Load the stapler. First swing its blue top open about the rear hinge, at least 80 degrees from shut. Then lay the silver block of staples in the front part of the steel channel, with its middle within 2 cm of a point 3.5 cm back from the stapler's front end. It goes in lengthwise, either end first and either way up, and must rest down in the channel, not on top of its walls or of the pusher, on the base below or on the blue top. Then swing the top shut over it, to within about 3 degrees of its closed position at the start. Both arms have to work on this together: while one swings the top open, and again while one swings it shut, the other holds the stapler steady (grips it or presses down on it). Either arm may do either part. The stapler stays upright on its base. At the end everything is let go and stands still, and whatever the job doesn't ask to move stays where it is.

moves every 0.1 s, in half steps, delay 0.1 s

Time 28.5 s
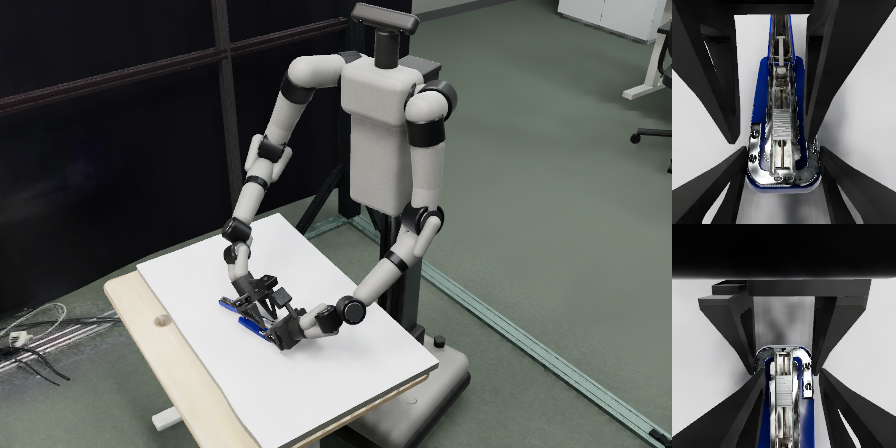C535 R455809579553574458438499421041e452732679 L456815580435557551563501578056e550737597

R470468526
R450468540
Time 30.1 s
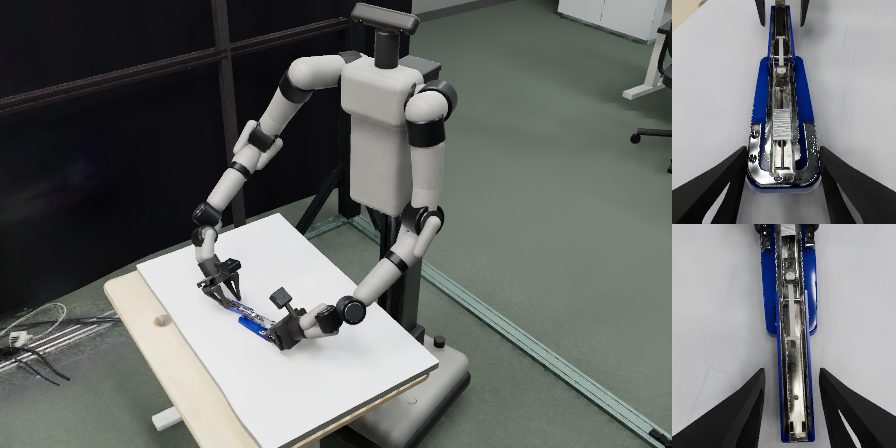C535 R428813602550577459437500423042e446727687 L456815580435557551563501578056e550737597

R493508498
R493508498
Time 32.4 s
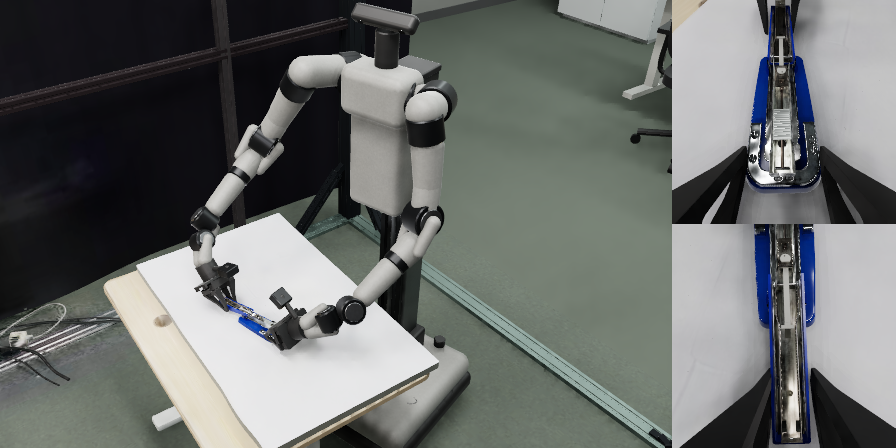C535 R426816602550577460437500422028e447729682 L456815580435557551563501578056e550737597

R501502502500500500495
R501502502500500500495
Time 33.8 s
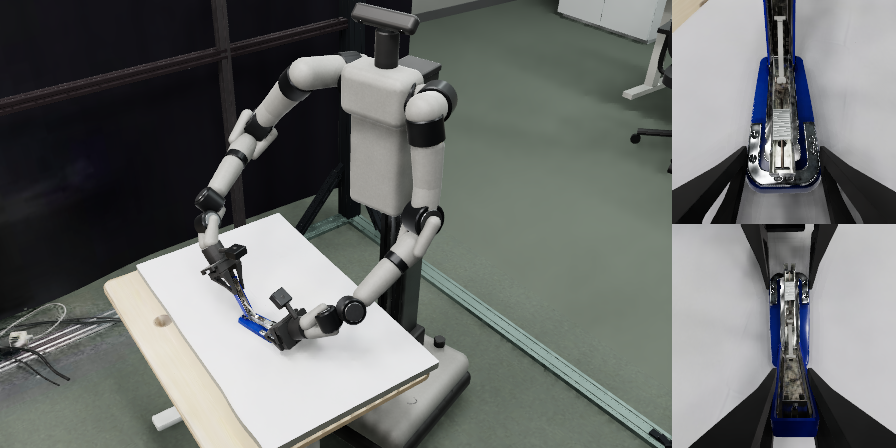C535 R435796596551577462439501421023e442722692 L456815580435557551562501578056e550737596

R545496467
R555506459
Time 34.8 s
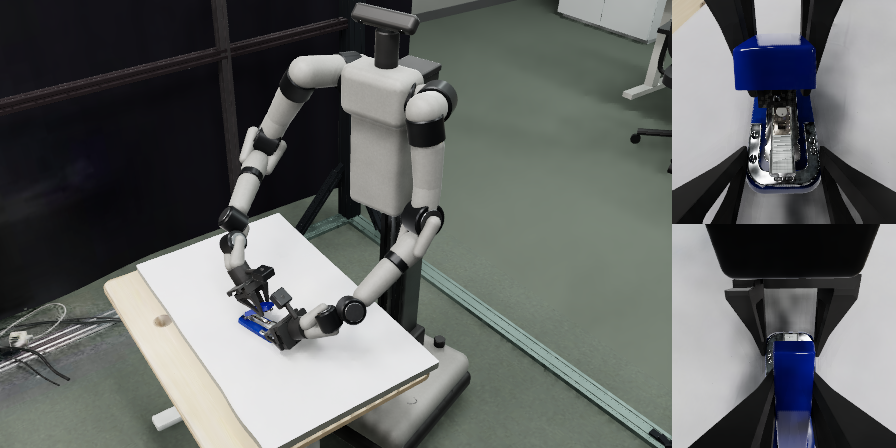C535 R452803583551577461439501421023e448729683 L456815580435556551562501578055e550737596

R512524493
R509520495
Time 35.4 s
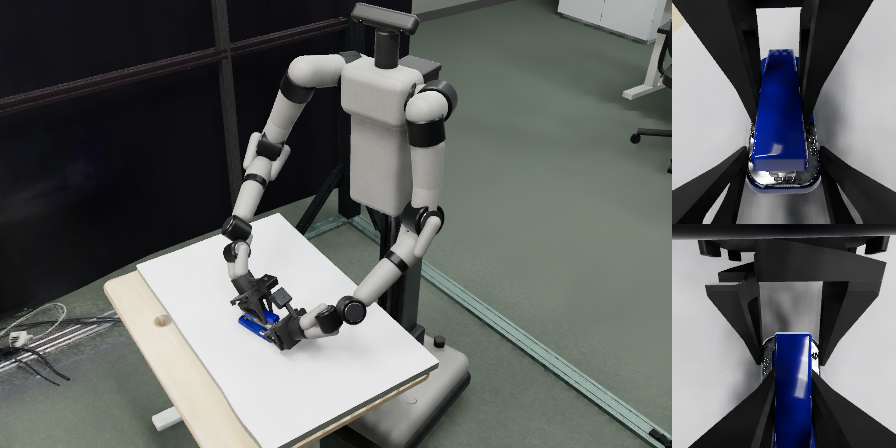C535 R454809581551577462439501421023e451731679 L456815580435556551562501578055e550737596

R506514501
R506508501
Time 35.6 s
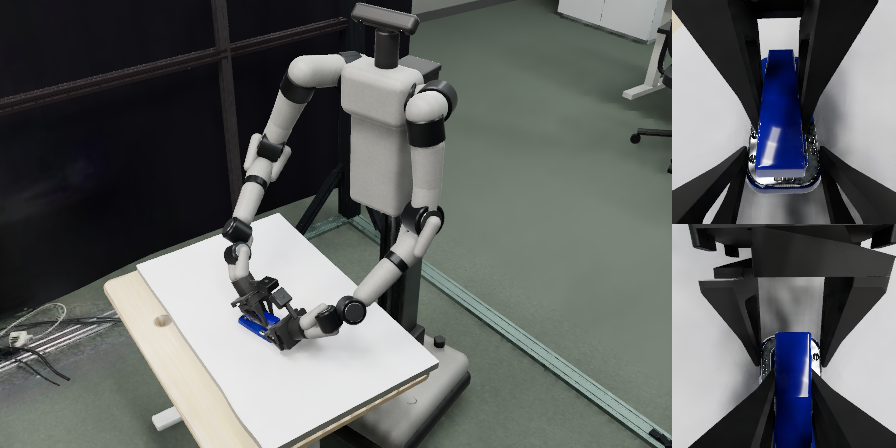C535 R454811581551577461439500421023e451732678 L456815580435556551562501578055e550737596

R504506502
R504506502
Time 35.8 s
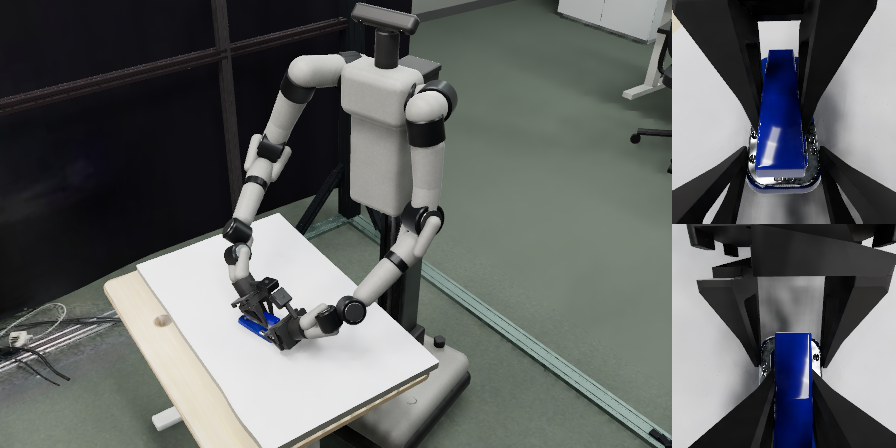C535 R454811581551577461439500421023e452732678 L456815580435556551562501578055e550737596

R504504502
R504504502
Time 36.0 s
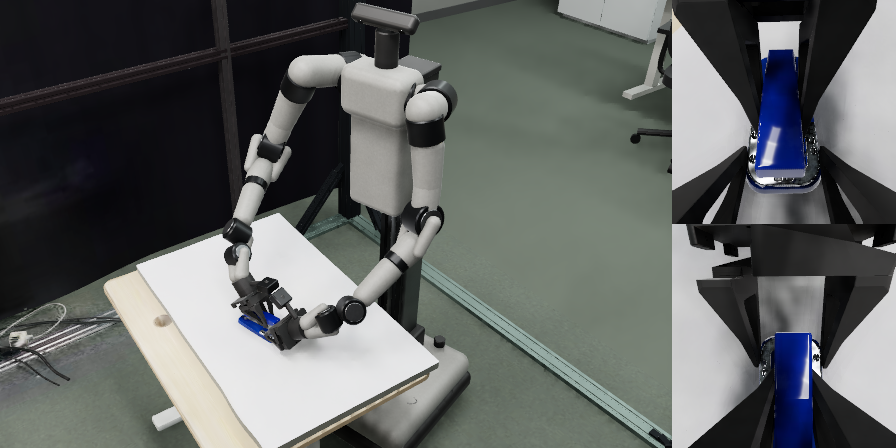C535 R454811581551577461439500421023e452732678 L456815580435556551562501578055e550737596

R504504502
R504504502
R504504502
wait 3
R501498502500500500537 L500498500500500500533
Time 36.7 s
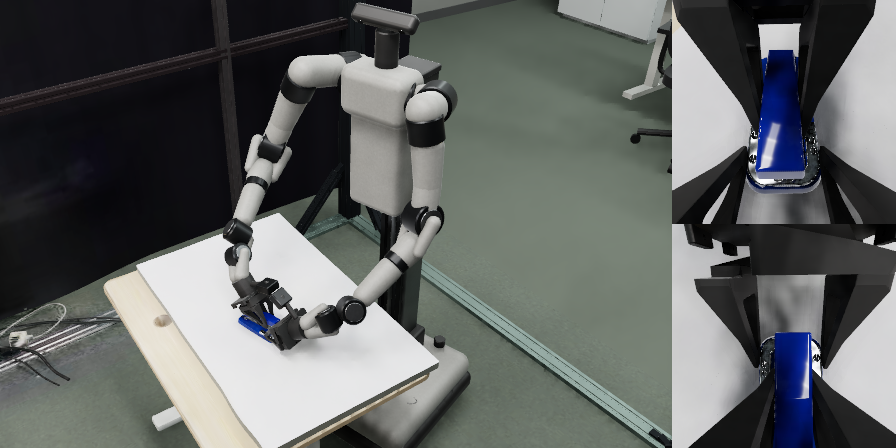C535 R454811581551577461439500421023e452732678 L456815580435556551562501578055e550737596

R500496500500500500537 L500496500500500500533
R500492500500500500523 L502494499500500500530
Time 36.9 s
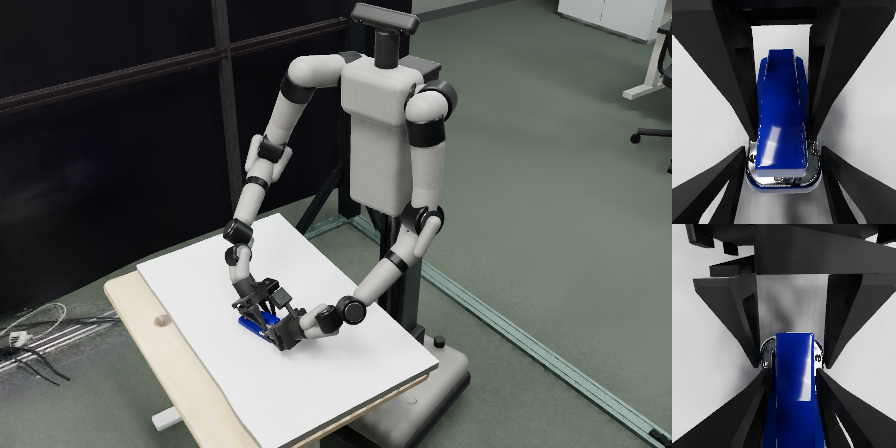C535 R455812581551577461439501421045e452732678 L456815580435557551562501578068e550737596

R496488495498498501505 L498494501500500500509
R484464505 L520486487
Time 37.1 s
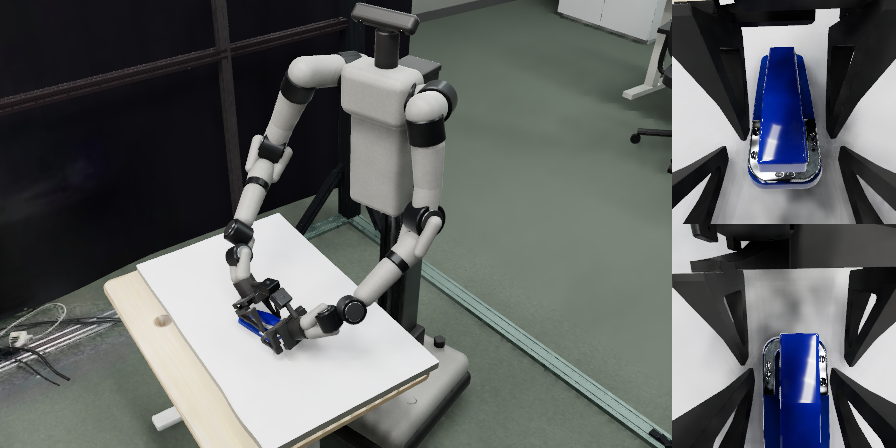C535 R455812581551577461439501421058e452732679 L456815579436557551562501578087e551737596

R471440515 L543478471
R463432521 L557482460
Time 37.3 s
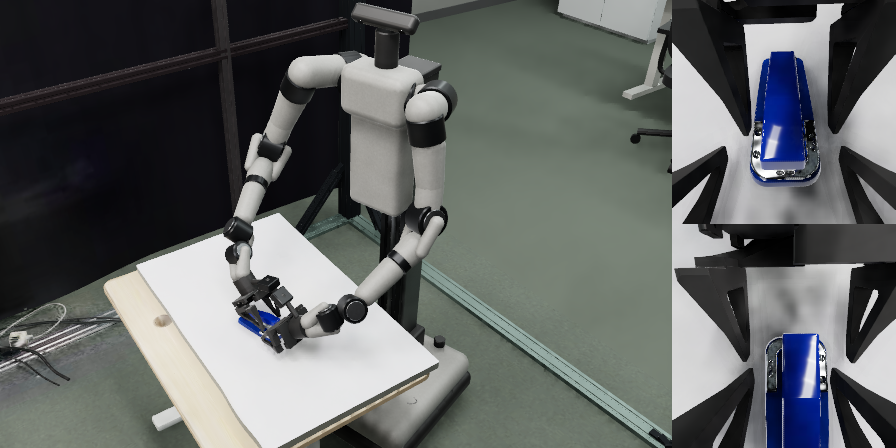C535 R455809582552576461439501420059e451731681 L458813578435557551562501578087e553737596

R471456515 L542492472
R462438520 L532458480
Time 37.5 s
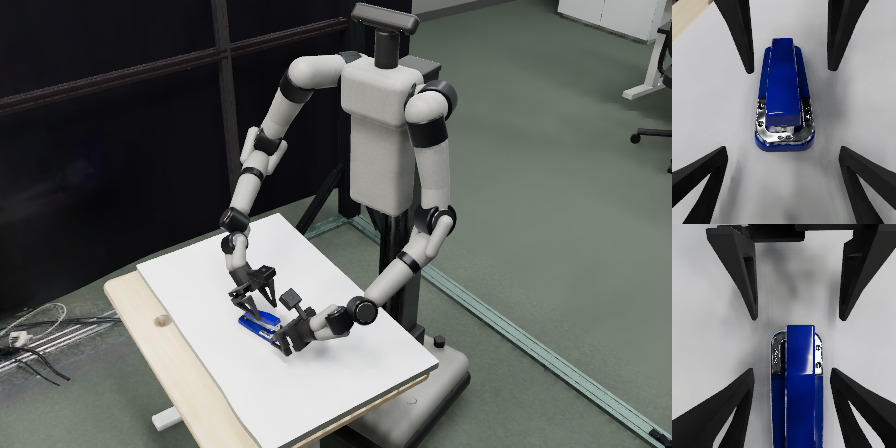C535 R452804584552576462440500420059e448729684 L464812573435558550562501579087e558736594

R455406528 L534418478
R458426518 L528440481
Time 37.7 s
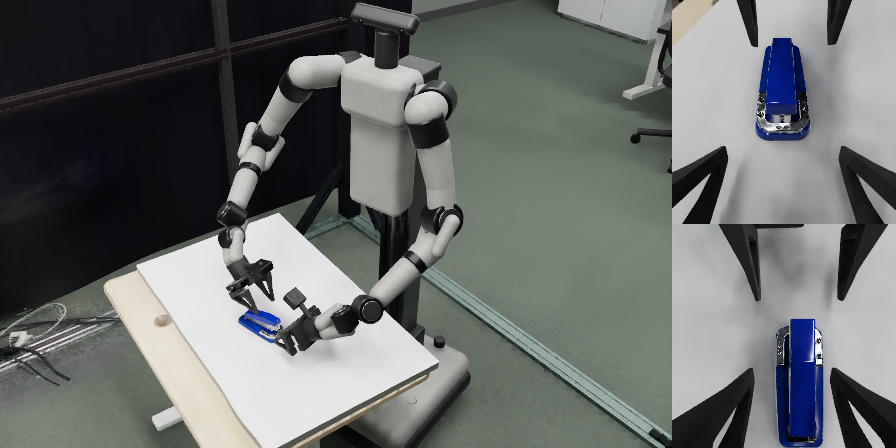C535 R450798587553576462440502420059e446726687 L466806572435557551562500579087e563735593

R474470505 L520488490
R498496501 L506508508
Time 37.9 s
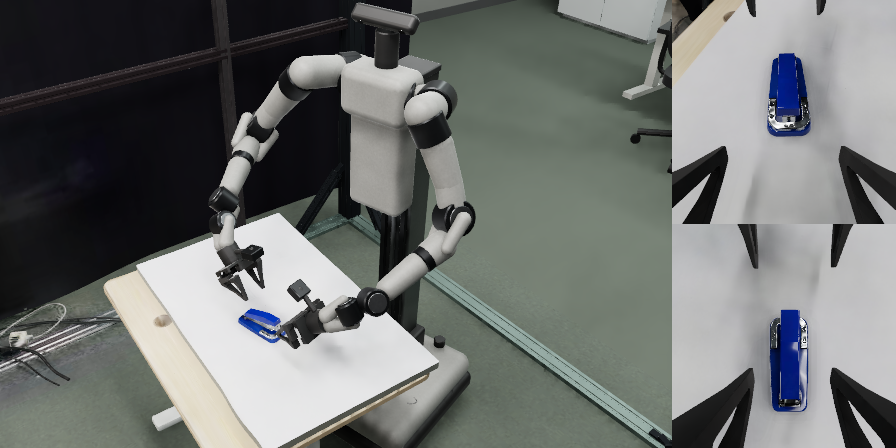C535 R445791588551577461439499420059e443723690 L468800569434557550562503578087e568734591

R505498503 L503506510
R503496500
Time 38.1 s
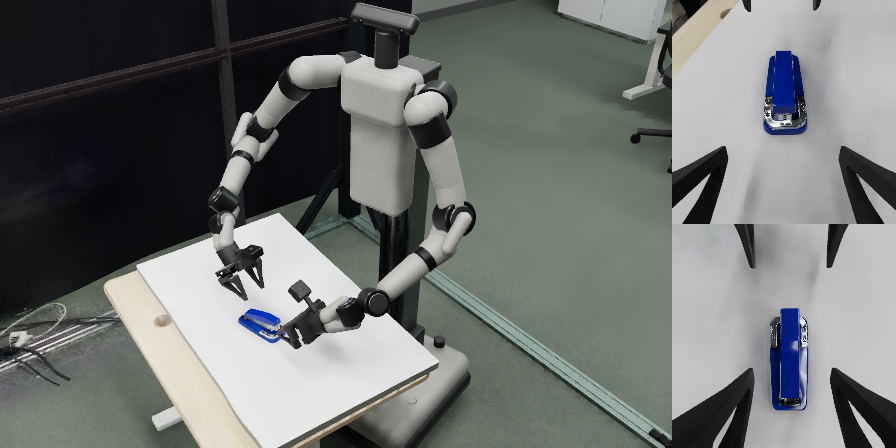C535 R445791588551577461439499421059e443722691 L469801569435557550562502578087e568734592

R502496499
hold
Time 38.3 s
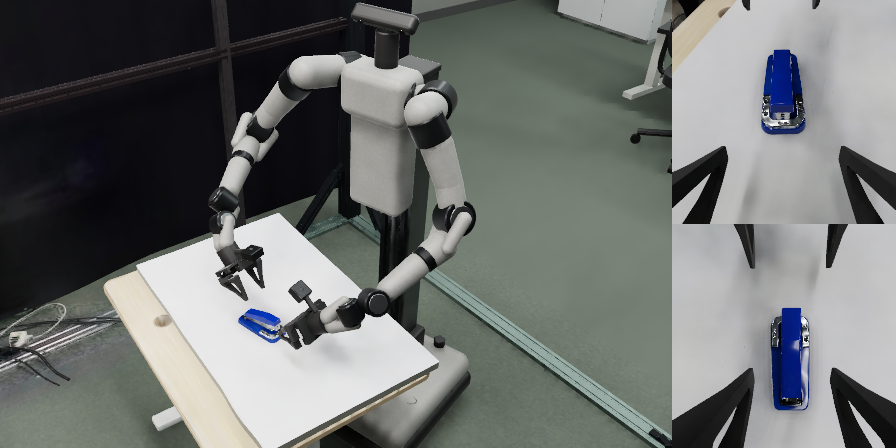C535 R445791588551577461439500420059e443723691 L469802570435557550562501578087e568734592

hold
hold
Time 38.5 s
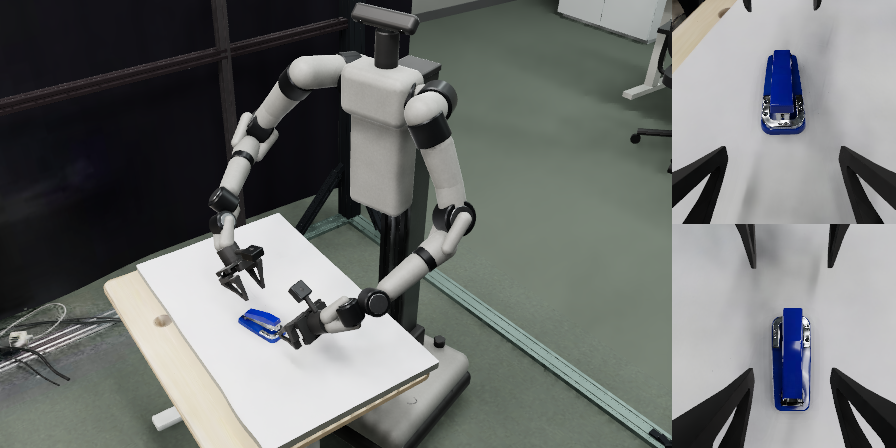C535 R445792588551577462440500420059e443723691 L469801570435557551562501578087e568734592

hold
hold
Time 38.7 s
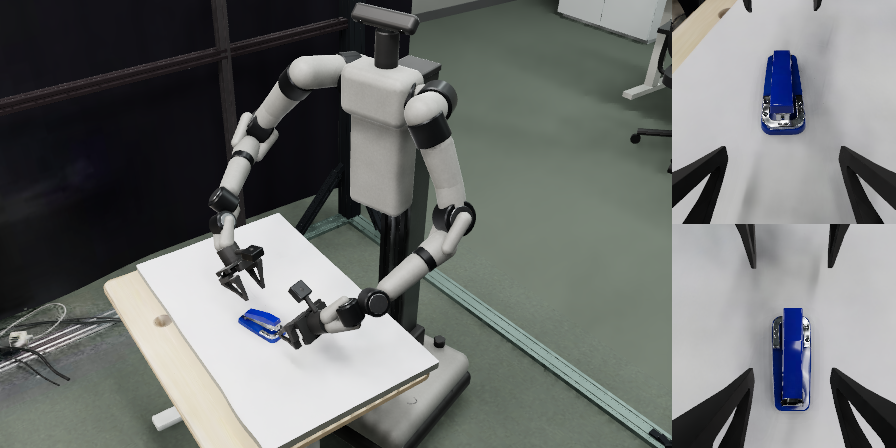C535 R445792589551577462440500420059e443723691 L469801570435557551562501578087e568734592

hold
hold
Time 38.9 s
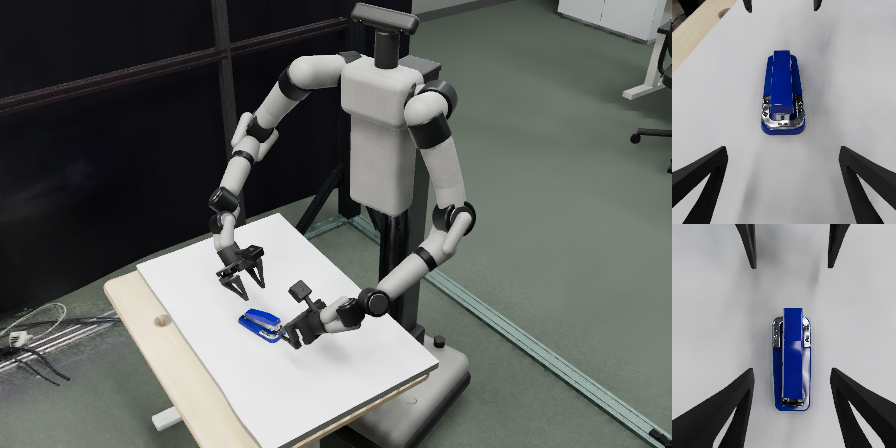C535 R445792588551577462440500420059e443723691 L469801570435557551562501578087e568734592

hold
hold
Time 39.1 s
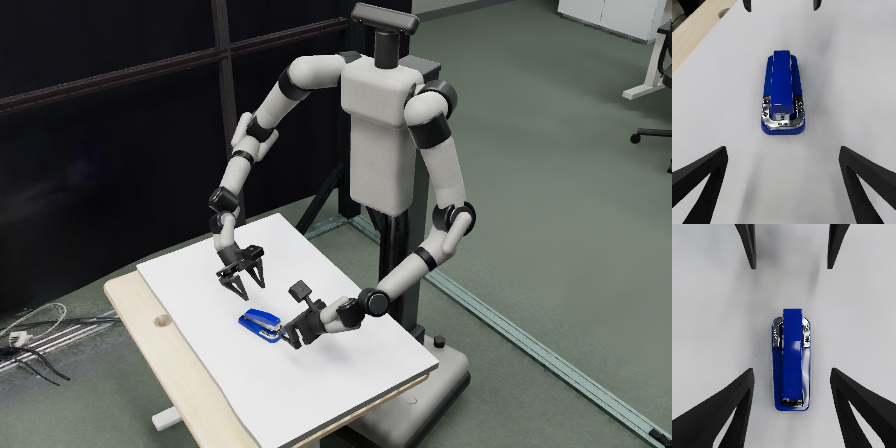C535 R445791588551577462440500420059e443722691 L469801570435557551562501578087e568734592

hold
hold
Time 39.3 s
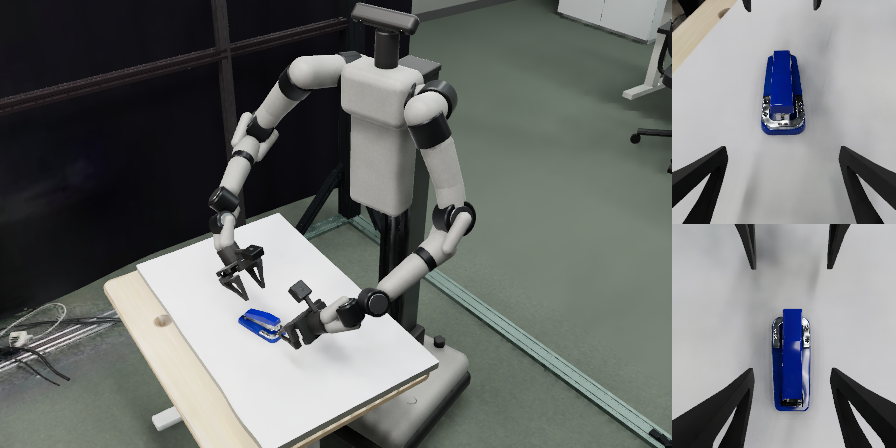C535 R445791588551577462440500420059e443722691 L469801570435557551562501578087e568734592

hold
hold
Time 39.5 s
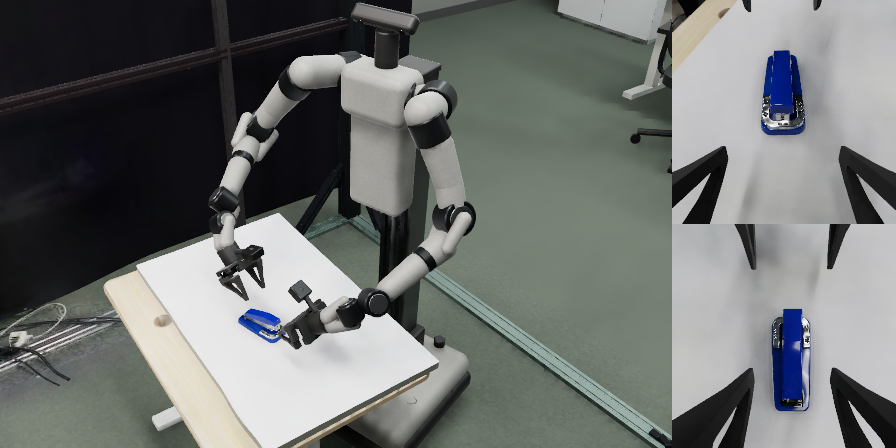C535 R445791588551577462440500420059e443722691 L469801570435557551562501578087e568734592

done
